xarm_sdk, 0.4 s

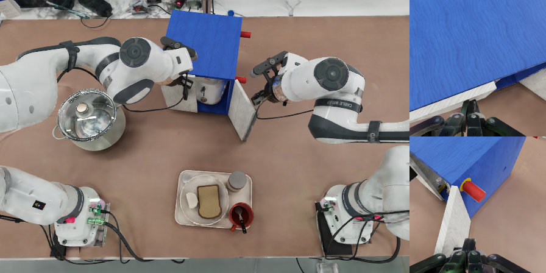R 335 -166 295, 38 21 -90, 53 -85 3, 1. L 403 103 279, 37 -21 -90, -48 -88 0, 1. Camera -89 23 1036, 35 0 -94, -1 -100 0
right.set_servo_cartesian([334.6, -165.6, 295.0, 178.4, -25.5, 32.9])
right.set_gripper_position(5)
left.set_servo_cartesian([402.5, 102.7, 279.5, 179.7, -25.3, -28.6])
left.set_gripper_position(5)

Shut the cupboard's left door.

right.set_servo_cartesian([327.4, -162.2, 276.0, 180.0, -25.0, 32.7])
right.set_gripper_position(1)
left.set_servo_cartesian([414.7, 96.6, 273.5, 179.9, -25.3, -28.3])
left.set_gripper_position(0)
